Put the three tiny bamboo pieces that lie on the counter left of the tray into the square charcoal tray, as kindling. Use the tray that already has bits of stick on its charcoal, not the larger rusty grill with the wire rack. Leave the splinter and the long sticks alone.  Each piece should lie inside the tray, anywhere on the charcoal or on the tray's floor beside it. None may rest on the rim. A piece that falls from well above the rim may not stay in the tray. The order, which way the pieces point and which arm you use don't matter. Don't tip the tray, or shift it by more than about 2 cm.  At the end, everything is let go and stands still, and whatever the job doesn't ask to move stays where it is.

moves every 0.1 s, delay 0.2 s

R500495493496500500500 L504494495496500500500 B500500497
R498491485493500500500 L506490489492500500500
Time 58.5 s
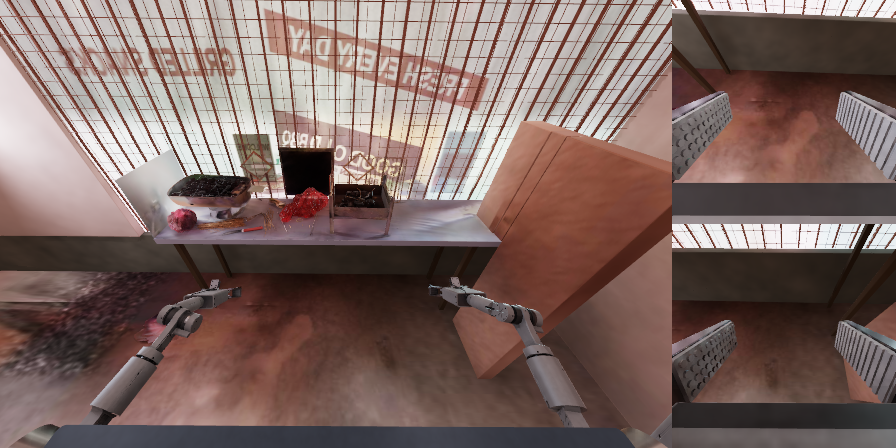C538 R604687387499567574600500501081e609633253 L389689387502569573600497500082e386633254 E500537

R498479473486501500500 L516475481486500500487
R498471460479501500500 L523465472479500501487e482493538
R499462459478501499500e516494538 L529455472478501500481e483489555
R499463457477500499500e519489547 L526454471477502501493
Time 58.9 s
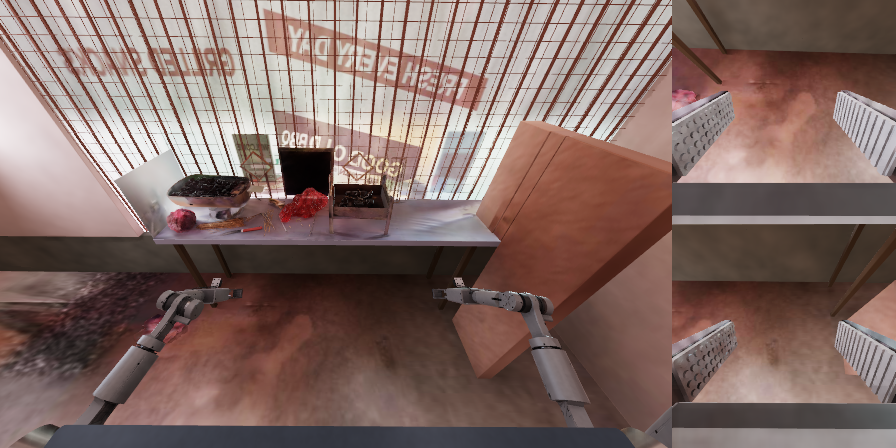C538 R603680374499583556600501501081e610632259 L397681377503584555600497501066e386631263 E500537

R500462458477500499500 L529453472477501501487
R499462458476501499500 L530453472477501501490
R499466463479501499500 L527458476479501500487e520475561
R499470468482500499500 L524463479482501500495e518474550
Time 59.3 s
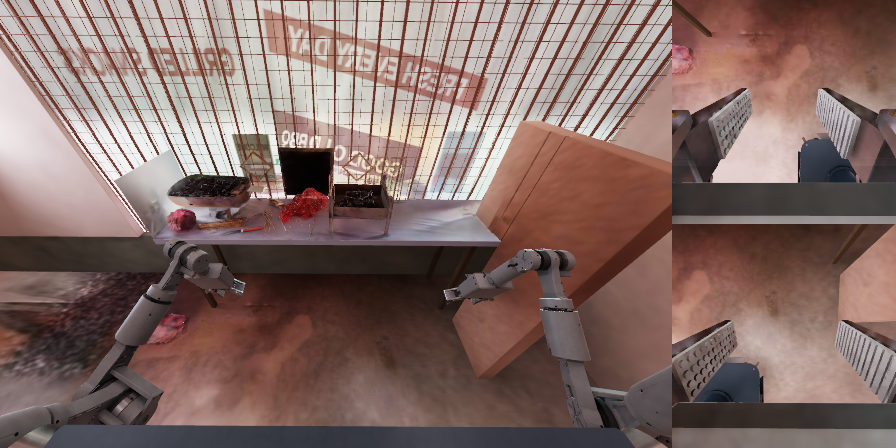C538 R604665353501598521600500499081e616627277 L408662363501598521600500498048e388625288 E500537

R499480478488500500500 L514475486488501500494
R498488489493500500500 L509484493493500500500
R499496494496500500500e506495506 L504494495496499500500
Re506498501
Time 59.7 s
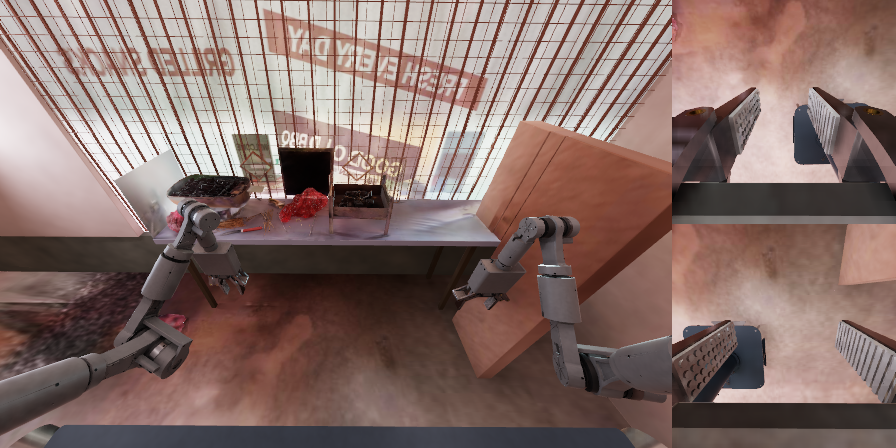C538 R604656342501600501600499499081e618622290 L414651356500600502600500497041e395617304 E500537

hold
R498501499 L498501499
R498501499 L498501499
hold
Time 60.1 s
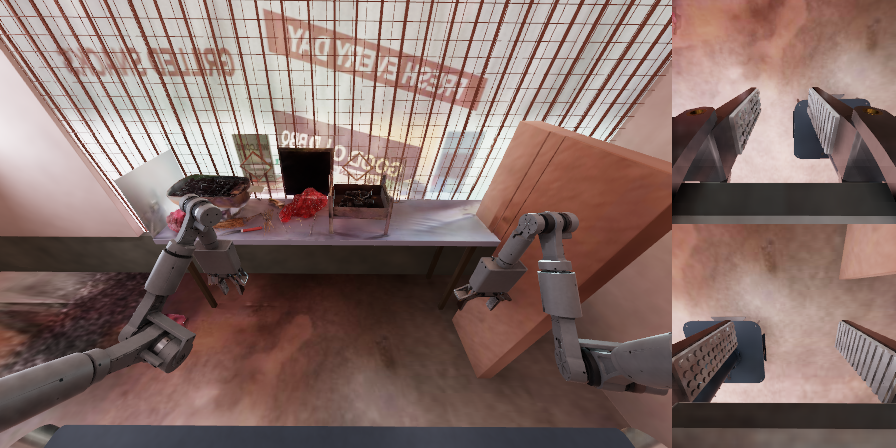C538 R604656342501600500600499499081e619621292 L415650356501600501600499498041e396616306 E500537

hold
B505499500
B510498500
B514496500
B517495500
B518495500
B518495500
B518495500
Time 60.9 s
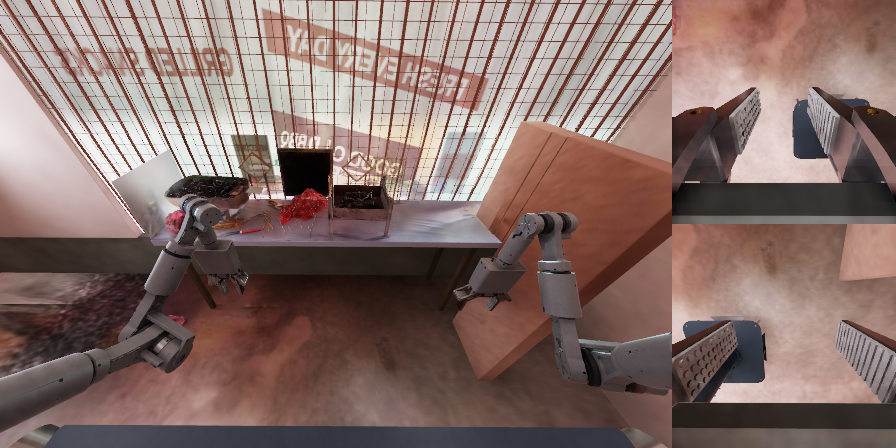C538 R607655345501600500600499501081e623621295 L418650356501600501600499499041e400616305 E500537

B517494500
B517494500
B517494500
B518494500
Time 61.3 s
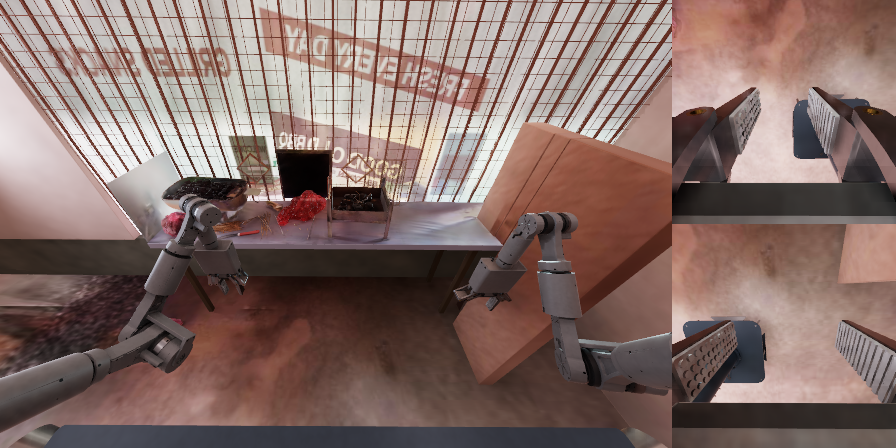C538 R606657342501600500600499499081e622622291 L418652355501600501600499498041e399618305 E500537

B518495500
B518495500
B517495500
B517494500
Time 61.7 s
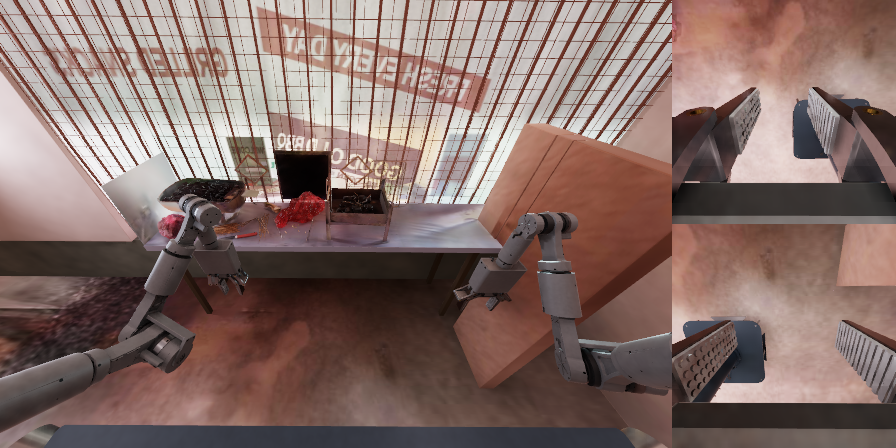C538 R606656345501600500600499500081e622622294 L418651357501600501600499499041e399617306 E500537

B517494500
B517494500
B518495500
B518495500
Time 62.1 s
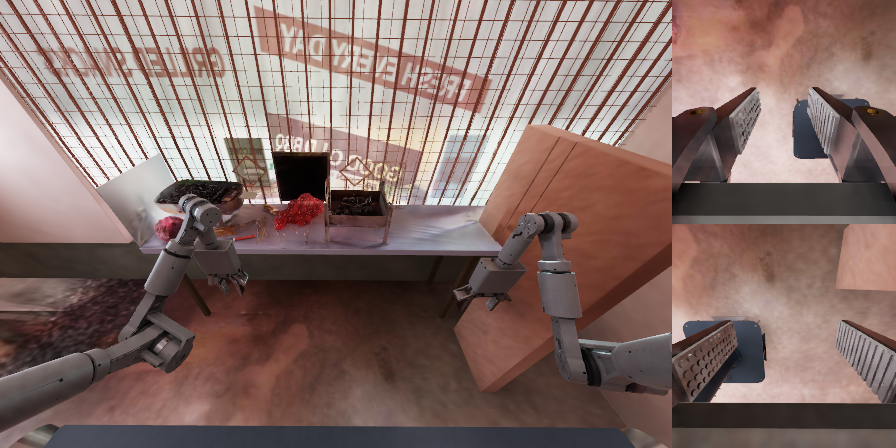C538 R605657340501600500600499500081e621623289 L416652351501600501600499499041e397618301 E500537

B518495500
B518494500
B517494500
B517494500
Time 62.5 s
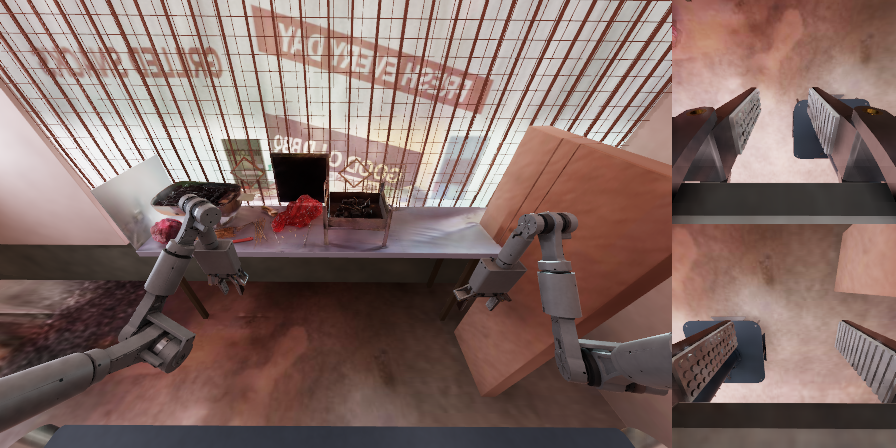C539 R604658341501600500600499500081e620623290 L416653353501600501600499499041e397619303 E500537

B517494500
B517495500
B518495500
B518495500
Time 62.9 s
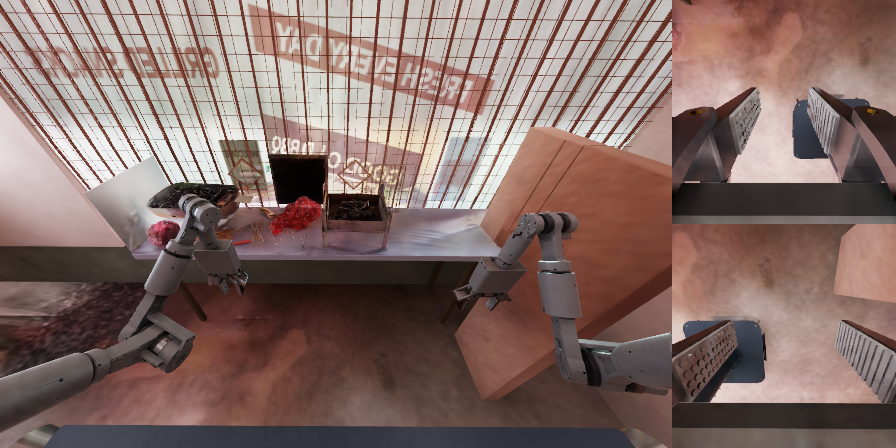C538 R608657346501600500600499500081e623622295 L419651358501600501600499498041e400618308 E500537

B518494500
B518494500
B517494500
B517495500
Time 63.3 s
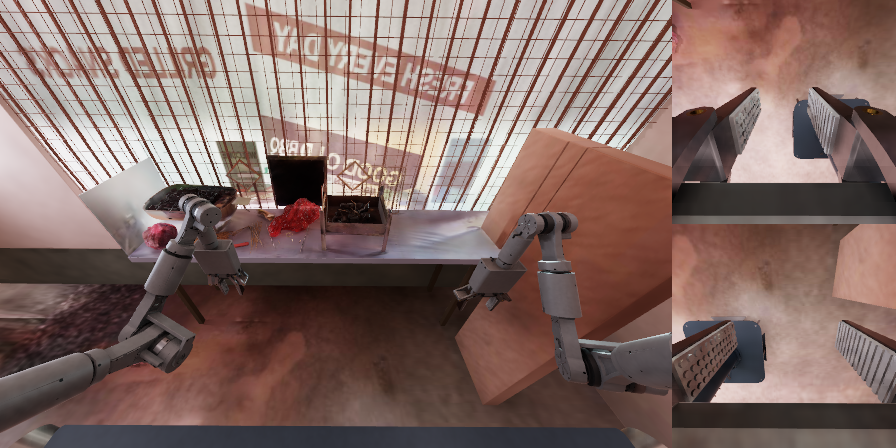C537 R606656346501600500600499499081e622621295 L418650359501600501600499498041e399616309 E500537

B517495500
B517495500
B518494500
B518494500
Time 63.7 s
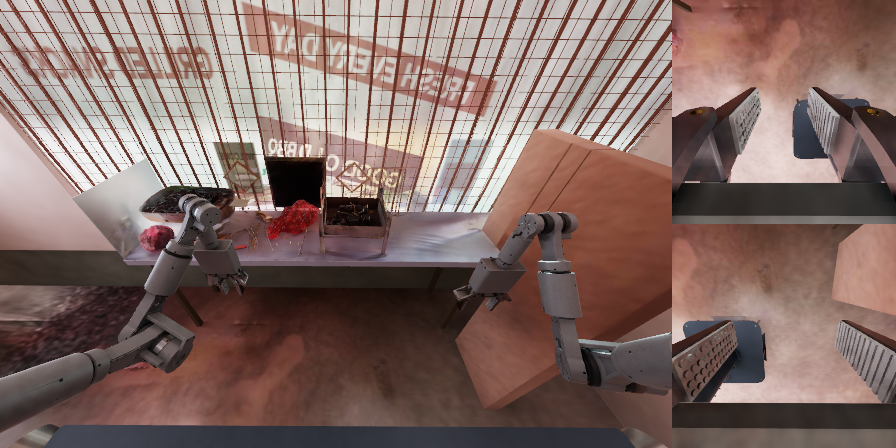C538 R605656343501600500600499500081e622621292 L417651354501600501600499499041e398617303 E500537

B518494500
B518494500
B517495500
B517495500
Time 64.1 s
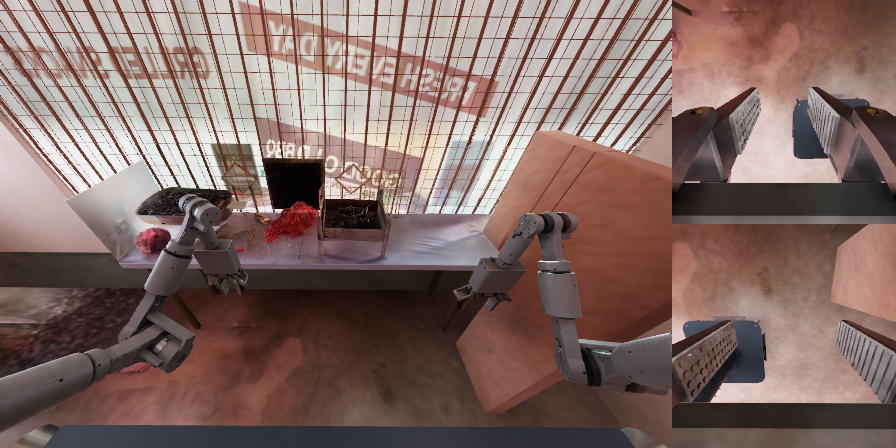C538 R609657344501600500600499499081e624622294 L420651357501600501600499498041e401618307 E500537

B517495500
B517494500
B518494500
B518494500
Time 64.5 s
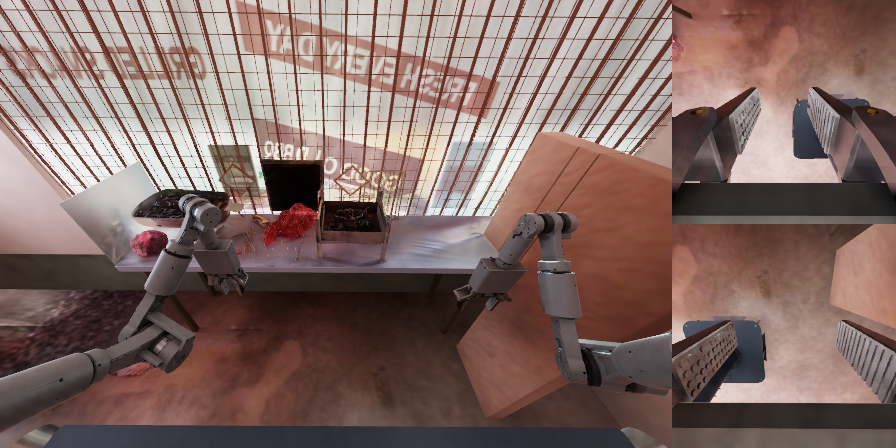C538 R606656340501600500600499500081e622621289 L417651352501600501600499499041e398617301 E500537

B518495500
B518495500
B517495500
B517494500
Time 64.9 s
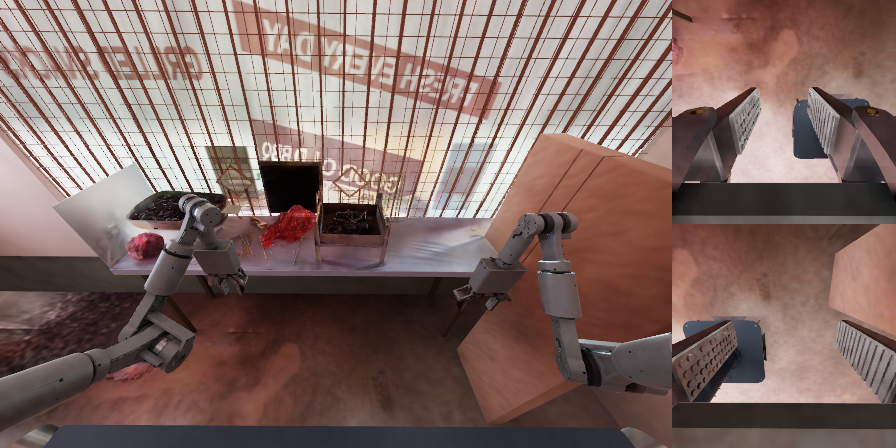C537 R606655348501600500600499500081e622620297 L418649359501600501600499499041e399616308 E500537

B517494500
B518494500
B518495500
B518495500
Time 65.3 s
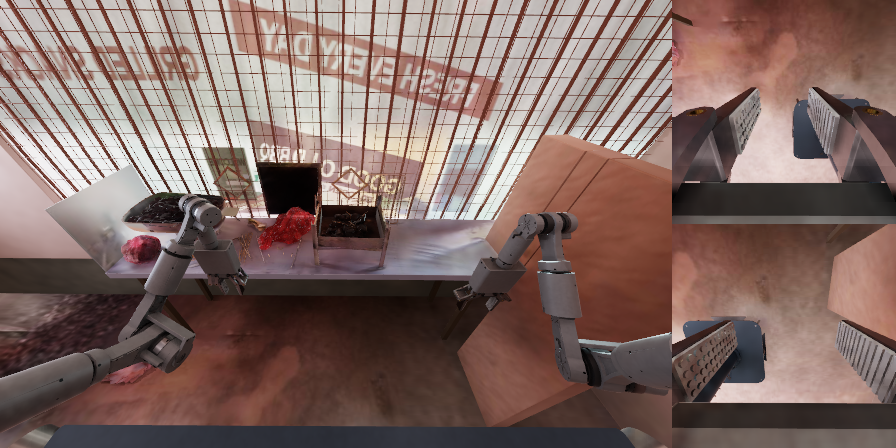C538 R608655346501600500600499500081e624621296 L420650358501600501600499499041e401616308 E500537

B518495500
B517494500
B517494500
B517494500
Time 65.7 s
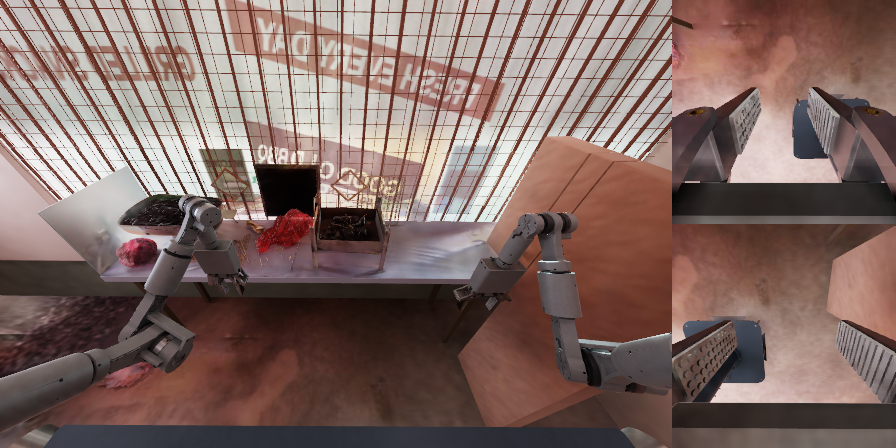C538 R608654338501600500600499498081e623620287 L420649353501600501600499497041e400615302 E500537

B517494500
B518495500
B518495500
B518495500
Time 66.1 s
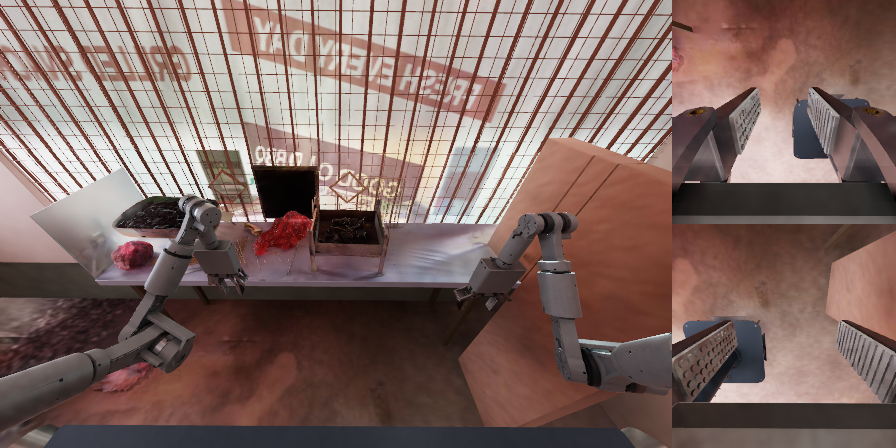C538 R605658343501600500600499499081e621624292 L417653357501600501600499497041e397619307 E500537

B518494500
B517494500
B517494500
B517495500
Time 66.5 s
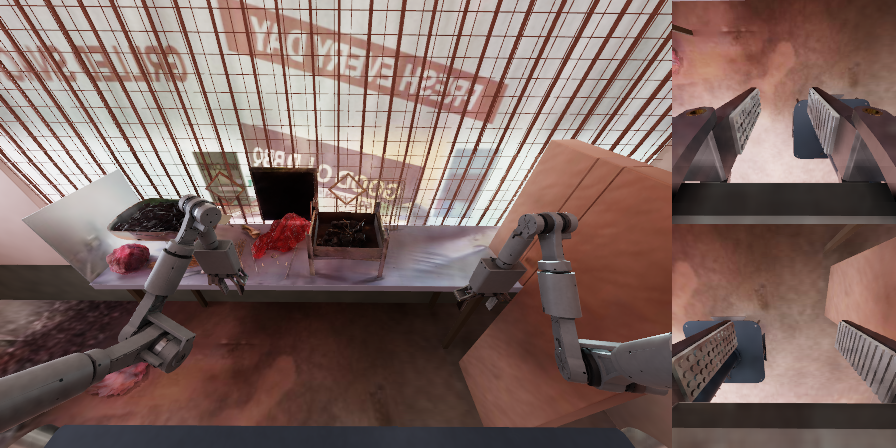C537 R606655348501600500600499501081e623620297 L418649358501600501600499499041e399615307 E500537

B517495500
B518495500
B518494500
B518494500
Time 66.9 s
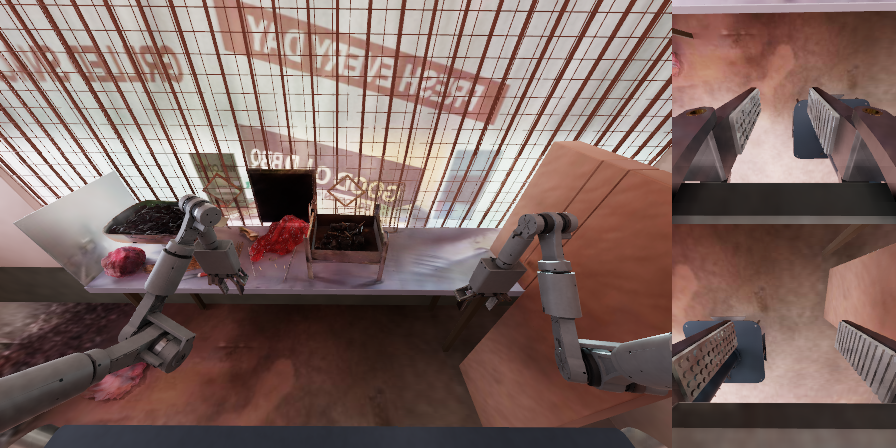C538 R607659345501600500600499500081e623624294 L418653356501600501600499499041e400619305 E500537

B518494500
B517494500
B517495500
B517495500
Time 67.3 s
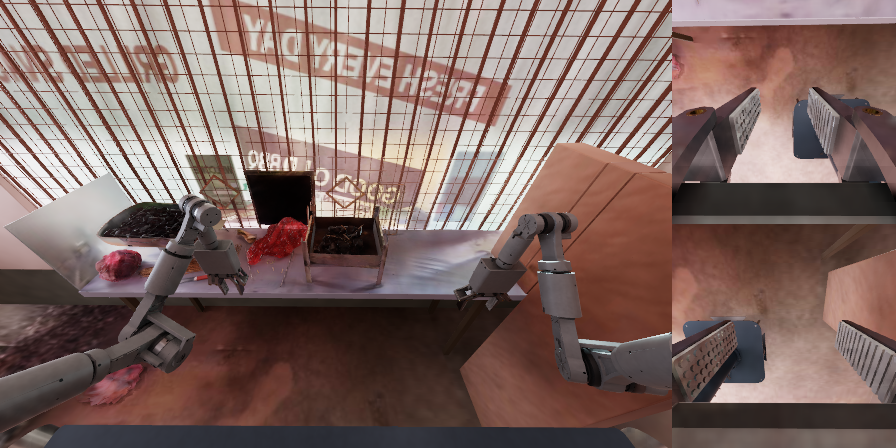C538 R608655344501600500600499499081e623621293 L419650357501600501600499498041e400616307 E500537

B517495500
B518494500
B518494500
B518494500
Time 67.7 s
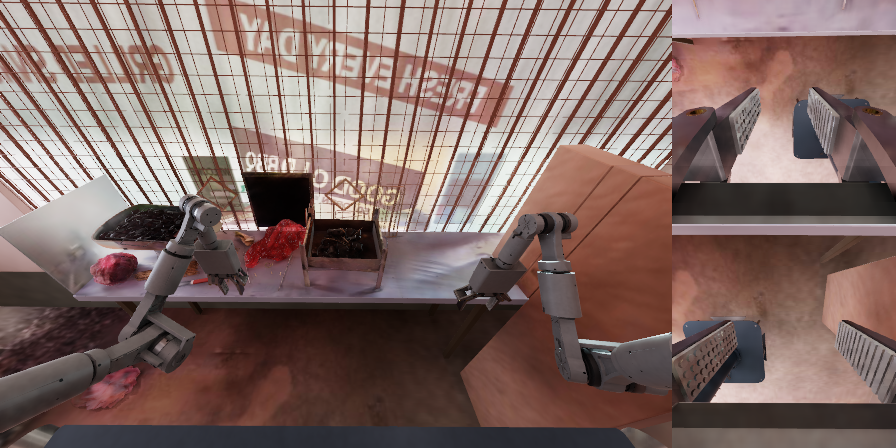C537 R611656345501600500600499499081e626621294 L422651358501600501600499498041e403617308 E500537

B518495500
B517495500
B517495500
B517494500
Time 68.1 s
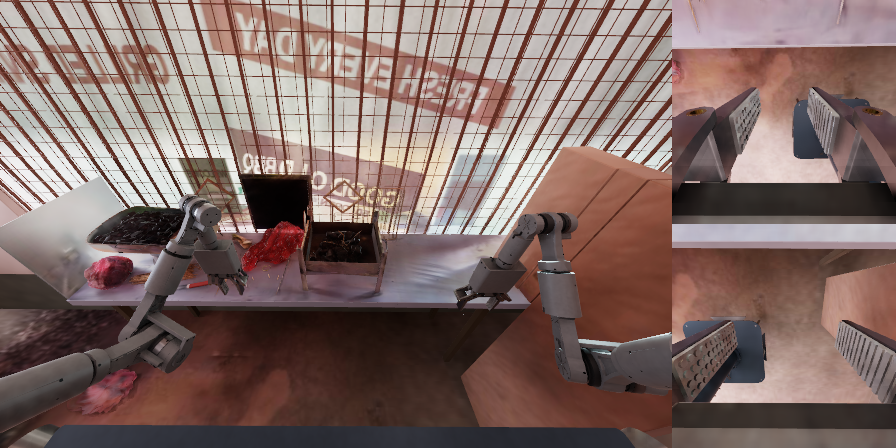C538 R607658345501600500600499501081e624624294 L419653355501600501600499500041e400619304 E500537

B517494500
B518494500
B518494500
B518495500
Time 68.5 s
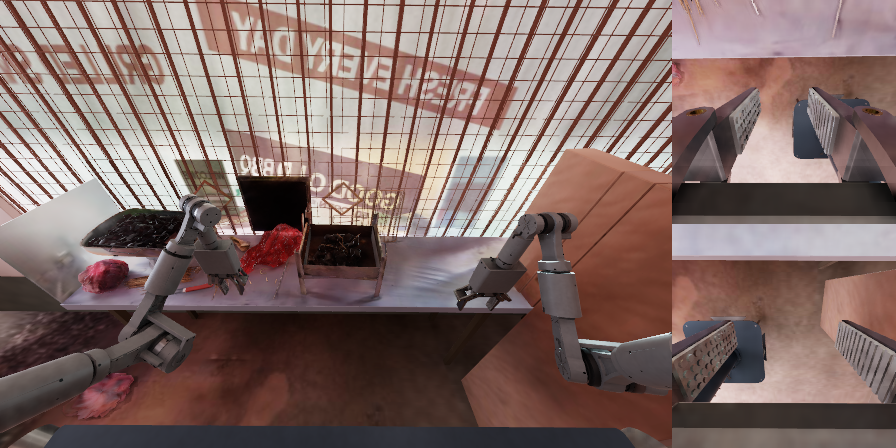C537 R603655345501600500600499500081e619621295 L415650356501600501600499499041e396616306 E500537

B518495500
B517495500
B517494500
B517494500
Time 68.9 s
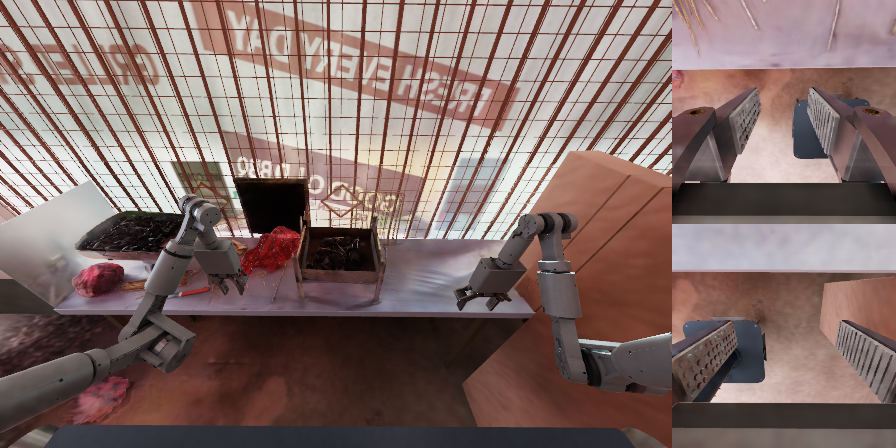C537 R608655349501600500600499500081e624620298 L419650361501600501600499499041e400616310 E500537

B517494500
B518495500
B518495500
B518495500
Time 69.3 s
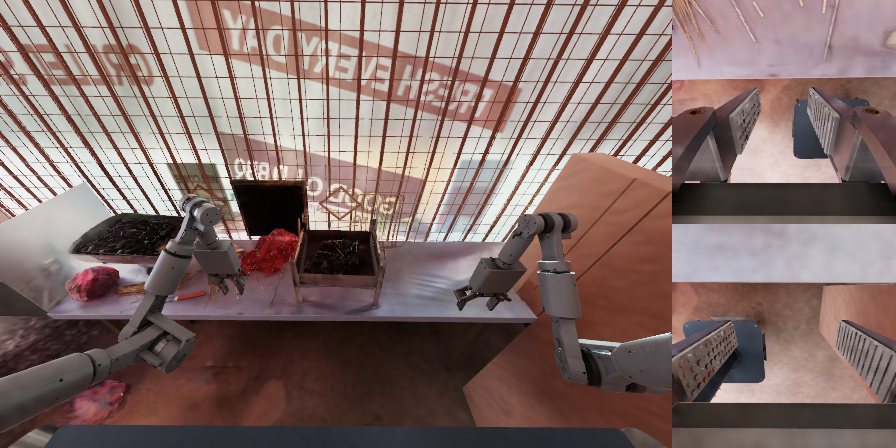C538 R607657346501600500600499500081e623622295 L419651357501600501600499499041e400618306 E500537

B518494500
B517494500
B517494500
B517495500
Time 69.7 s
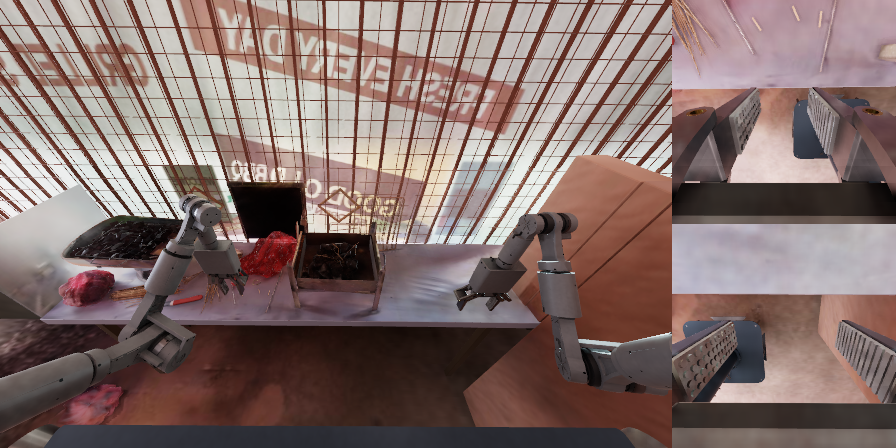C538 R603660344501600500600499499081e618626293 L415655357501600501600499498041e395621307 E500537

B517495500
B518495500
B518494500
B513495500
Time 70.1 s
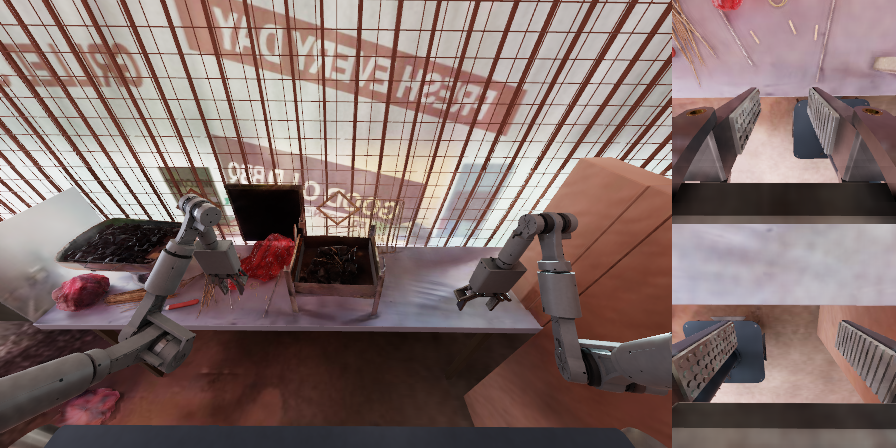C537 R607654346501600500600499498081e622619295 L418648361501600501600499497041e399615310 E500537

B508497500
hold
hold
hold
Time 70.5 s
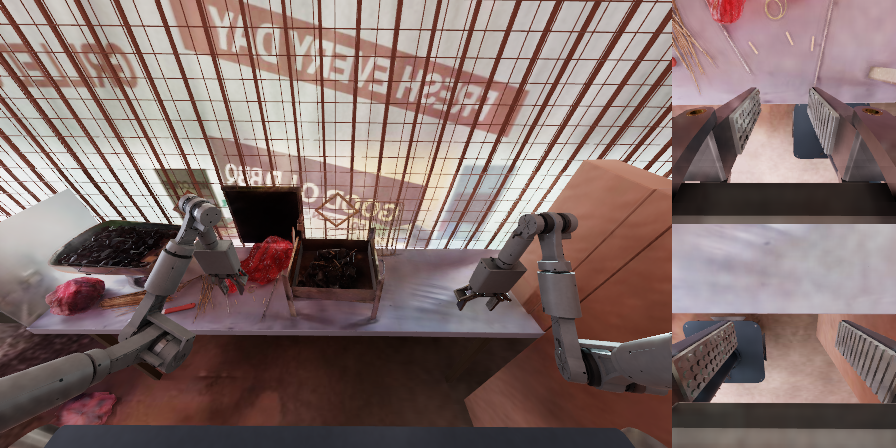C538 R606656345501600500600499500081e622622294 L417651356501600501600499499041e399617305 E500537

hold
L498504503500504500500
L495508505500508500500
L490516509500517501500
L484522514500524501500
L481526515500526501500
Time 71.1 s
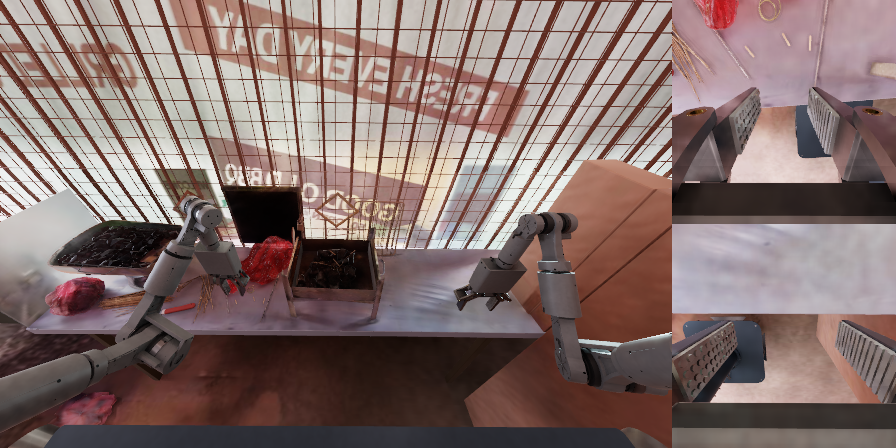C538 R606656345501600500600499500081e622622294 L417655358502600501599499484041e395617304 E500537

L480527516500527501500
L481529514500527501500
L483530513500527501500
L486530509499526501500
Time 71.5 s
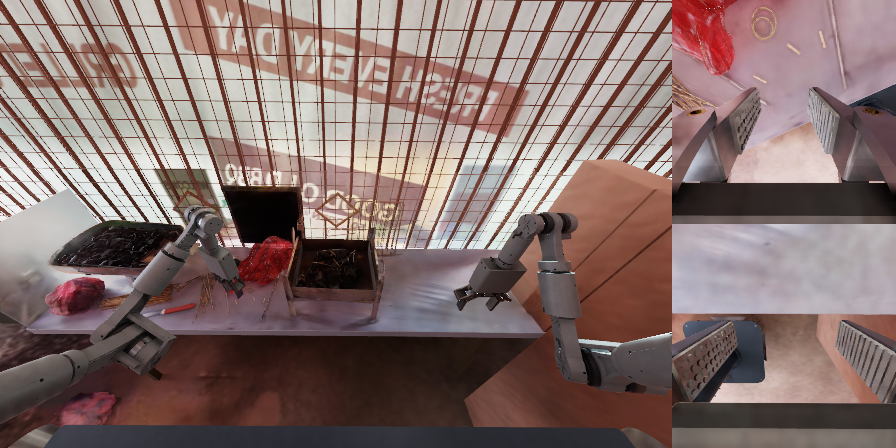C538 R606656345501600500600499500081e622622294 L410666365501600501583500445041e385615304 E500537

L489529507499523501500
L494524504500516501500
L496520501500509500500
L498513499500504500500
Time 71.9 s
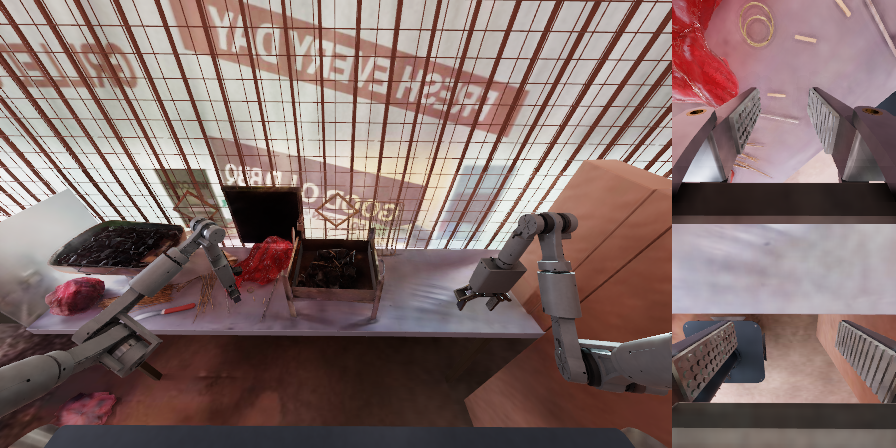C538 R606656345501600500600499500081e622622294 L406679368500600500561500421041e379614303 E500537

L499508499
L500504500
hold
hold
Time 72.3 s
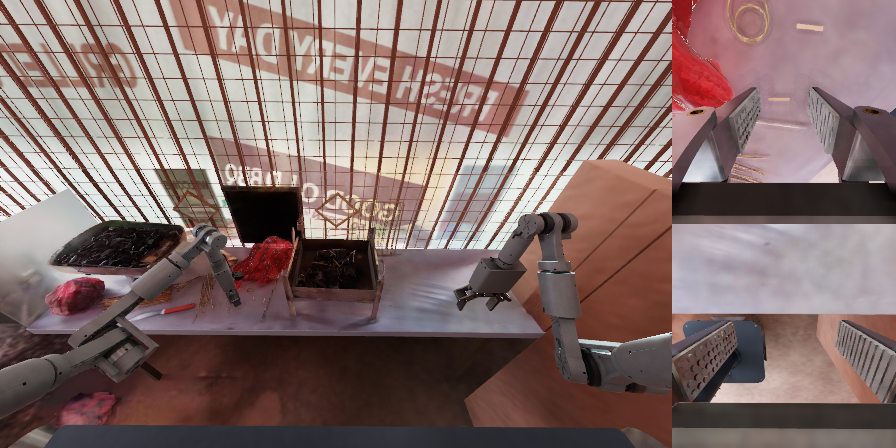C538 R606656345501600500600499500081e622622294 L406682368500600501558500418041e378615302 E500537

hold
L499502500
L499503500
L498503500499501500500
L499503500
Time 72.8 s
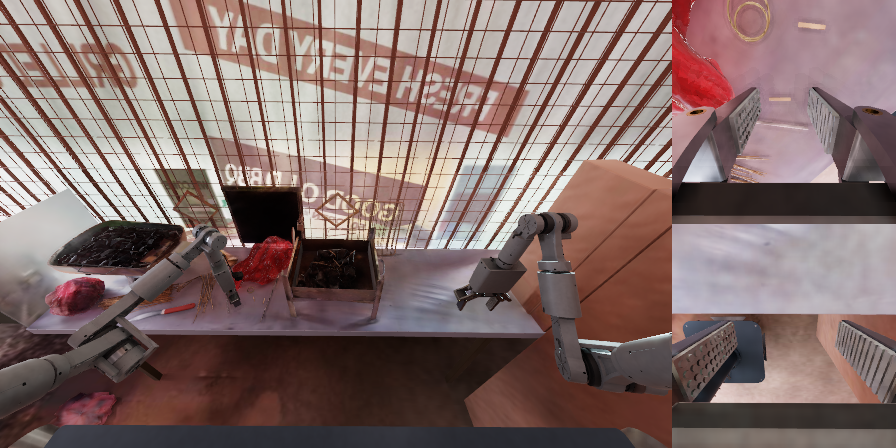C538 R606656345501600500600499500081e622622294 L405683368500600501558500418041e378615302 E500537

L500503500
L500504500
L500504500
L500503500
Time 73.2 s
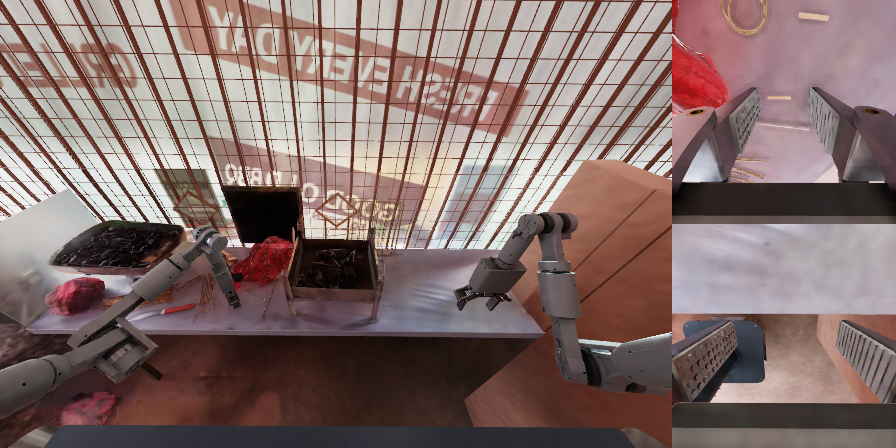C538 R606656345501600500600499500081e622622294 L405684368500600500557499418041e378615302 E500537

L500503500
L500503500
L500504500
L499504500
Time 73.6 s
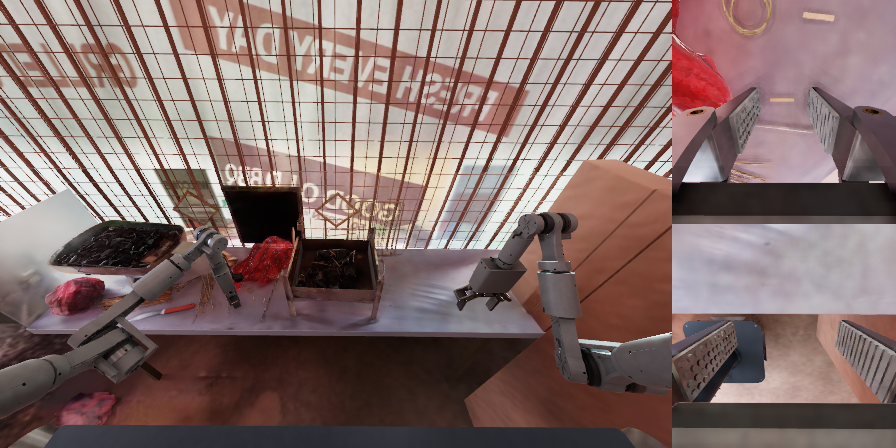C538 R606656345501600500600499500081e622622294 L405685369500600500557500418041e378615302 E500537

L499502500
L500502500
L500504500
L500500500
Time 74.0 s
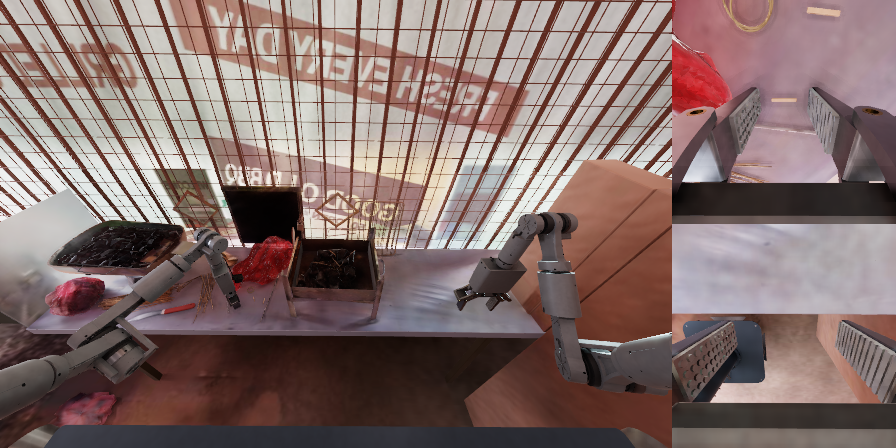C538 R606656345501600500600499500081e622622294 L404686369500600500557500418041e378615301 E500537

L500500500
L499501499
L500499499
L500498500
hold
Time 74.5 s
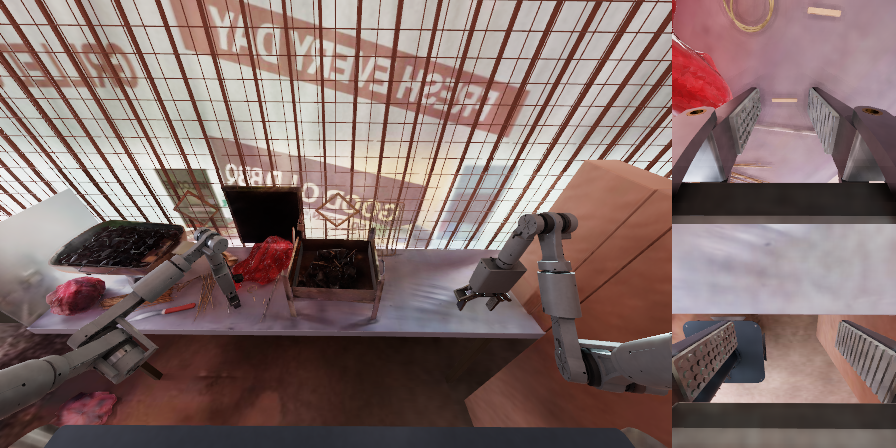C538 R606656345501600500600499500081e622622294 L404686369500600500557500418041e378615301 E500537

hold
L500500500500500500495
L500500500500500500495
L500500500500500500495
L500500500500500500495
L500500500500500500495
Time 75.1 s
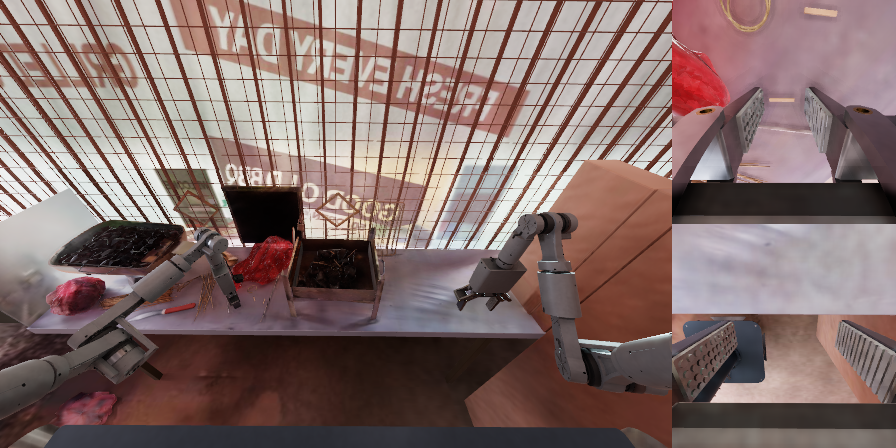C538 R606656345501600500600499500081e622622294 L405686369500600500557500418035e378615301 E500537

L500500500500500500495
L500501500500500500495
L500501500500500500495
L500500500500500500495
